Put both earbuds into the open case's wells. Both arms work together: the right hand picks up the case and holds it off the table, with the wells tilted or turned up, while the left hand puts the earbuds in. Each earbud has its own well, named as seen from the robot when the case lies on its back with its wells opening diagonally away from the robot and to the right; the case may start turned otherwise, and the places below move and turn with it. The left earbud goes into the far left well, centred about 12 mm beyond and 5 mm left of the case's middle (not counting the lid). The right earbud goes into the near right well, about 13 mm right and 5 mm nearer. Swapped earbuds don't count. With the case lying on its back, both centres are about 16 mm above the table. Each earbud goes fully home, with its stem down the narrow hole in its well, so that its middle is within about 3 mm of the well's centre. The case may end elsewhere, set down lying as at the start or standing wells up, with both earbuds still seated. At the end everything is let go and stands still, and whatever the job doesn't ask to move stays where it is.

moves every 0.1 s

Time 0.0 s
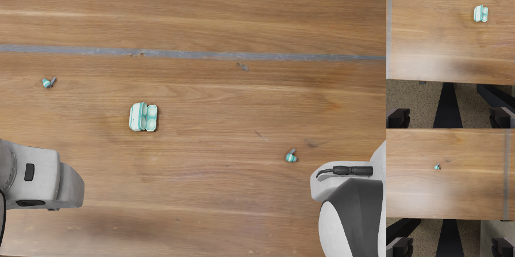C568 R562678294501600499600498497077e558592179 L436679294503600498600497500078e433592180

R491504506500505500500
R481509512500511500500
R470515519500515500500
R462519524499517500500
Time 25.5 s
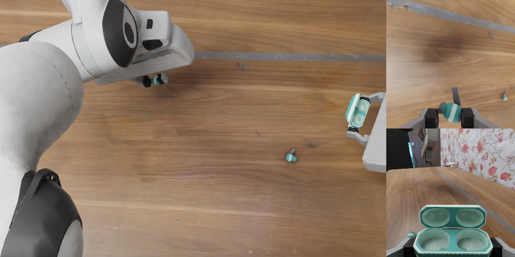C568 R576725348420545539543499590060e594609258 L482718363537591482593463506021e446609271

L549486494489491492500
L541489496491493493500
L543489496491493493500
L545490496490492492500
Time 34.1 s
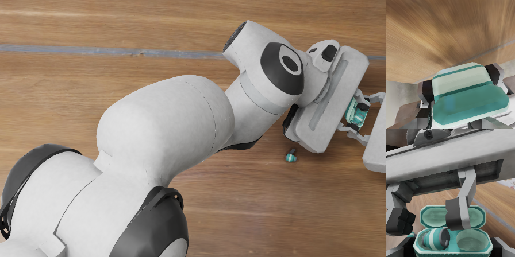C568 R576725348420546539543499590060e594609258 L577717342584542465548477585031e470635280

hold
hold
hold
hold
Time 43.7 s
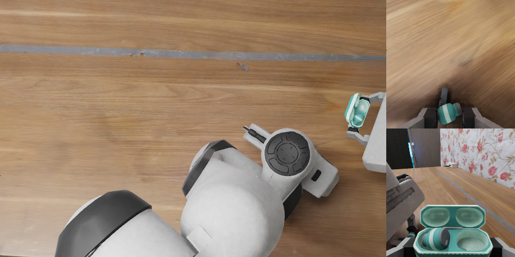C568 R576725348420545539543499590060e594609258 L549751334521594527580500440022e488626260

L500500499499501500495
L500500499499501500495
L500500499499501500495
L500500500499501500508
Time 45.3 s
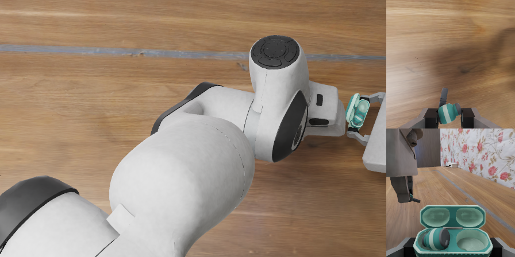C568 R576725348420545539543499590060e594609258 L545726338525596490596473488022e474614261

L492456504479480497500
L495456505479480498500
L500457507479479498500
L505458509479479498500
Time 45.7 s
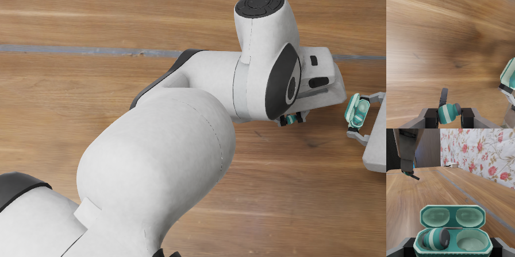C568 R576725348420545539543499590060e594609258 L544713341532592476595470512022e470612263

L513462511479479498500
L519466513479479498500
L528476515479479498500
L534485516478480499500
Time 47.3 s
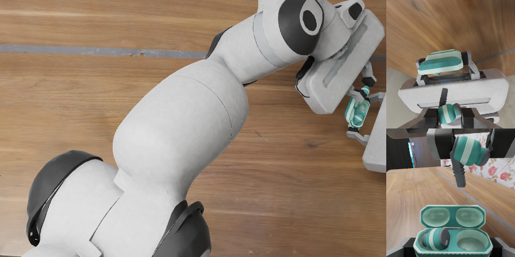C568 R576725348420545539543499590060e594609258 L577705350568558454557498582022e476642279

L511513503486488500500
L509511503489490501500
L508511503489488501500
L508511503488487501500
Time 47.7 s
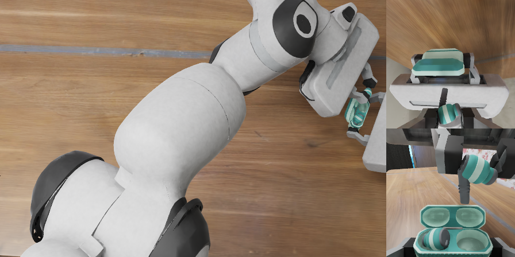C568 R576725348420545539543499590060e594609258 L579707351573551454550506586022e476645280

L507512501487486501500
L505512499486486501500
L503512498485485501500
L502510497489489502500
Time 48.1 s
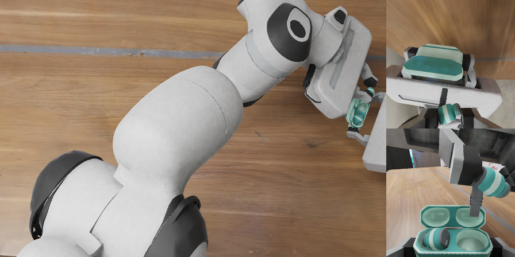C568 R576725348420545539543499590060e594609258 L581709352579544458539516591022e476646281

L500508496493493503500
L500506495496496503500
L500505495497497504500
L500504495497497504500
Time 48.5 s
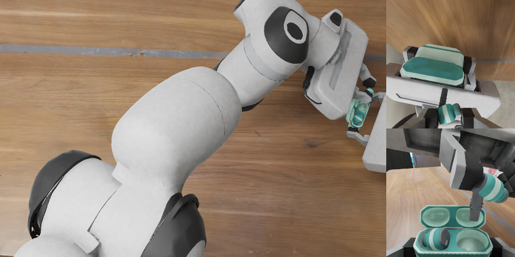C568 R576725348420545539543499590060e594609258 L581709353581542459537519591022e475646281

L500505495497497504500
L500503494498498503500
L500501495
L499499497
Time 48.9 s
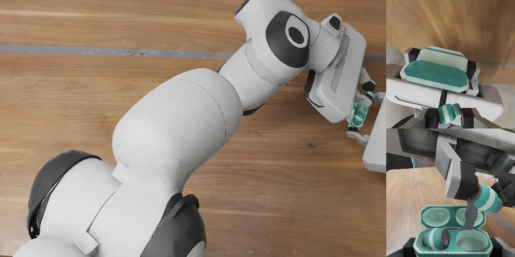C568 R576725348420545539543499590060e594609258 L581711351581543459534522591022e475645281

L499499498
hold
hold
hold
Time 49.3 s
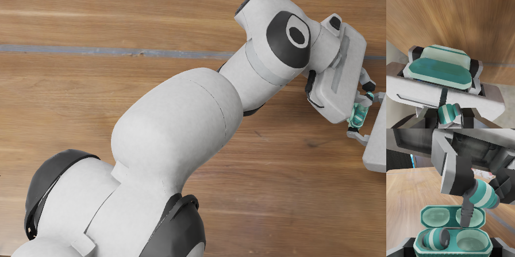C568 R576725348420545539543499590060e594609258 L581710351581543460534522591022e475644281

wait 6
L501501502499500502500
L502502503497500503500
L502506503496500503500
L503510503497500502500
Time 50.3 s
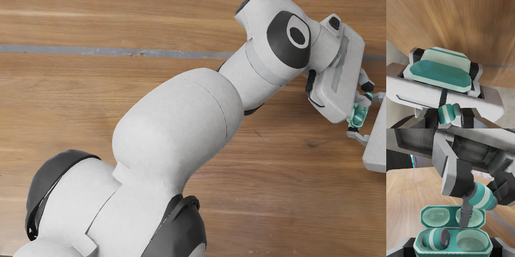C568 R576725348420545539543499590060e594609258 L580711351580545460532524591022e475644281

L503513502
L502514502
L503513502
L504511502
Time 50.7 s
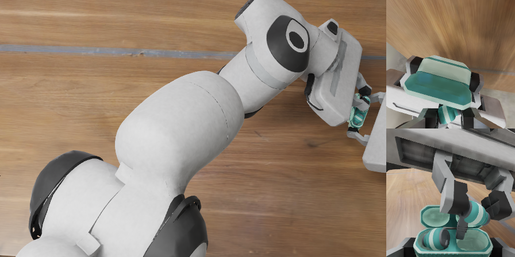C568 R576725348420545539543499590060e594609258 L580714351580545459532526591022e476646281

L505509502
L505508501
L505509501
L504510501
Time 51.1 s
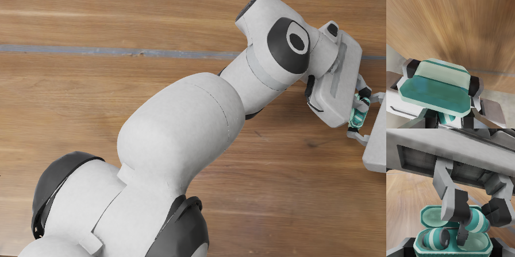C568 R576725348420545539543499590060e594609258 L581716351580545459532526591022e476647281

L504509501
L503507502
L503506502
L503505502
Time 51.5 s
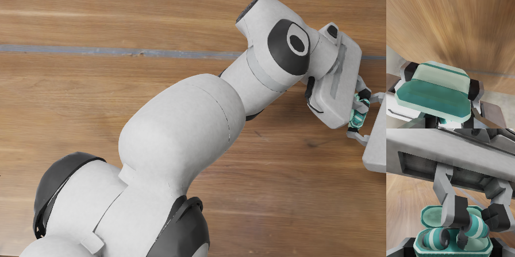C568 R576725348420545539543499590060e594609258 L581717351580545459532526591022e476648281

L503504502
L503504502
L502504502
L501503502
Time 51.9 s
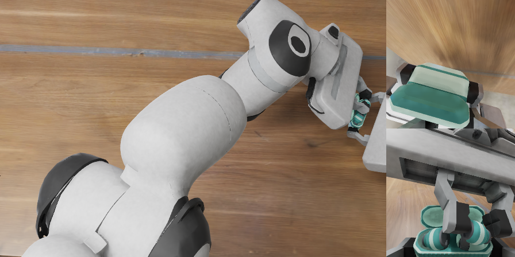C568 R576725348420545539543499590060e594609258 L582718351579545459532526591022e477649281

hold
hold
hold
hold
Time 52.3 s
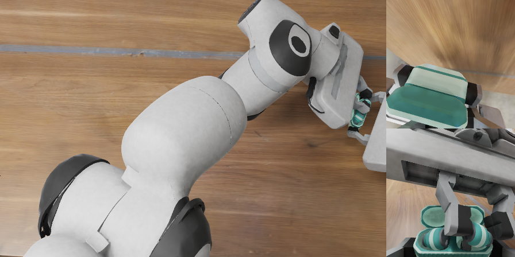C568 R576725348420545539543499590060e594609258 L582718351579545459533525591022e477650281

hold
hold
L499499499499500500514
L499499499499500500510
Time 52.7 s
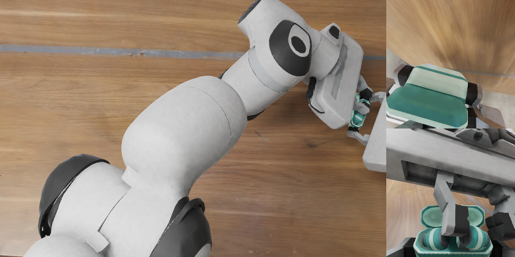C568 R576725348420545539543499590060e594609258 L582718351579545459533526591030e477650281

L499499500500500500506
L499498500
L501497499
L501497499
L501497499
L501497499
L500498499
L500498499
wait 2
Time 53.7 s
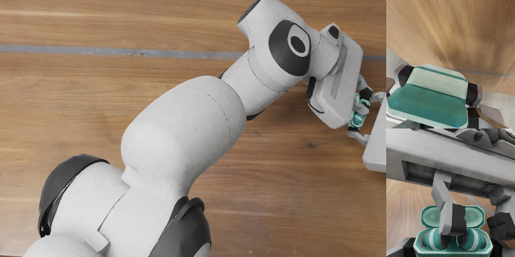C568 R576725348420545539543499590060e594609258 L582718351579545459533526591029e477651281

hold
hold
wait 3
L498494500
L497488500
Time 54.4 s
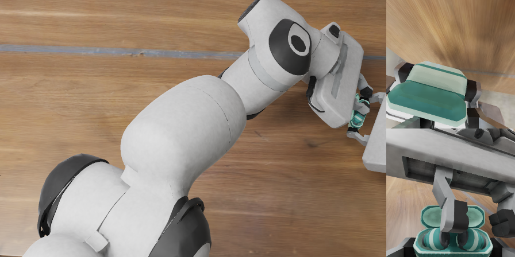C568 R576725348420545539543499590060e594609258 L582717351579545459533525591029e476650281

L489479502501500504521
L482473503503500508521
R501502499499500497500 L470472501504500512510
R501503499497500494500 L461472499505499514500
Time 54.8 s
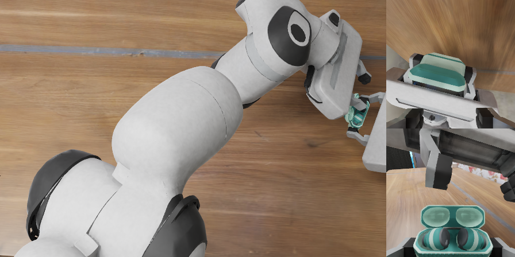C568 R576725348420545539543499590060e594609258 L578710353576551460532523592051e475643280

R502505499496500490500 L455474496505499515500
R502505499496500490500 L463481495503499512500
R503509498494500487500 L461486492503498511500
R505512497492500485500 L458490490503498512500
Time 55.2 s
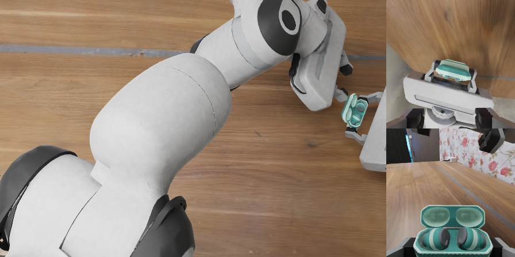C568 R576727349423552538544499590060e592608258 L567703353570561463530522593050e471631277

R506516497491499482500 L453492490504498513500
R506513497493499485500 L462493492504498511500
R506514497493499484500 L460492492505497511500
R508517497492500483500 L458493491506497511500
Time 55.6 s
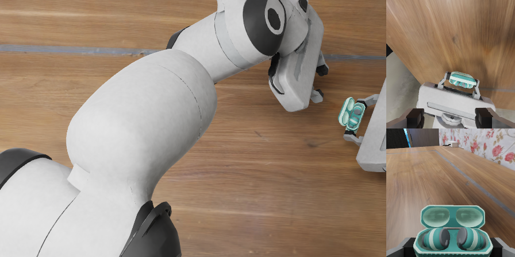C568 R576731348431564534543499590060e589607260 L555701352563570465528521594050e468621273

R509520497491500482500 L453494490506498512500
R507516497493500485500 L462495491505498510500
R507516498493499485500 L461495490506498510500
R508518498493499483500 L460496490506498511500
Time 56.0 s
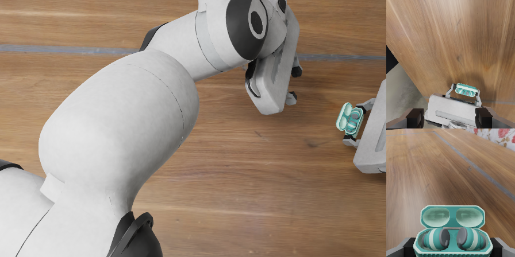C568 R577735347440574529543499590060e585607261 L542700350555577469526519595050e464613268

R509520498492500482500 L456497489507498512500
R507517499494500485500 L464497491506498510500
R506519500493500483500 L467497491506498510500
R507520500492500481500 L471498492506498510500
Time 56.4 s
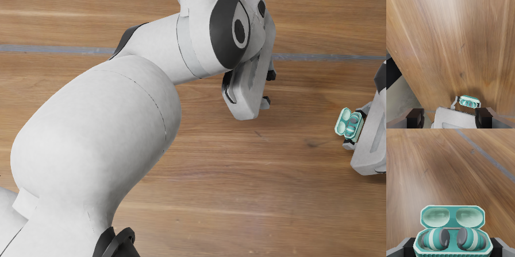C568 R578739346451584523542500591060e581607264 L531700348547584473525517595050e461607263

R507519501492500481500 L476499494506498509500
R506520502491500479500 L485498496504497506500
R506521502491500476500 L493498498503497503500
R507521502490500473500 L498499500502497502500
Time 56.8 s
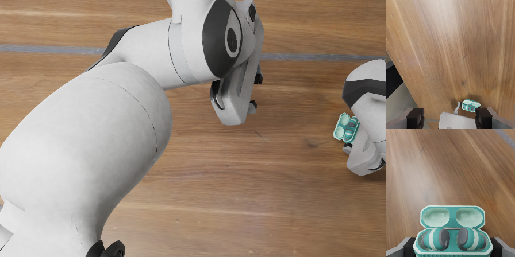C568 R580743345468594514542501591060e574608267 L526700347543587475524515596050e460604260

R505520503490500472500 L500499502502497501500
R504516504491500474500 L501500503502497501500
R504513505493500477500 L501499504502497501500
R505513506496500483500 L501499503
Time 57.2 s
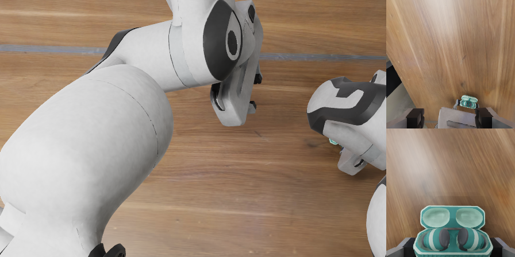C568 R579747344489599503542502591060e563609270 L525700347543588477523514596050e460604259

R507514506498500489500 L501499502
R508514507500500493500
R509514508501500495500
R508513509501499496500
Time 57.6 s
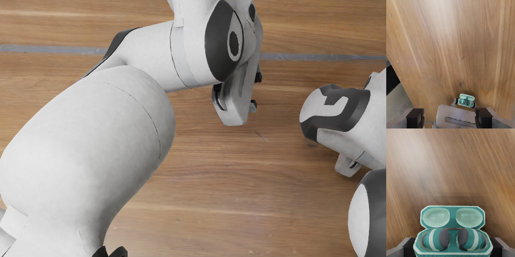C568 R579749344494600501543502590060e560610271 L525699347542588478522514597050e460604259

R506512510501499496500
R505511510501499497500
R505510510501499497518
R505509510501499497518
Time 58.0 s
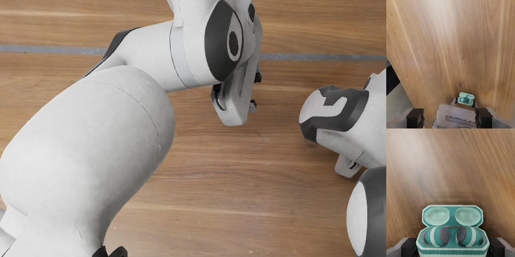C568 R580750344494600501543502590072e560611272 L525700347542588478521514597050e460604259

R505508510502499497513
R505508510502499497500
R505508509501499497500
R504508507
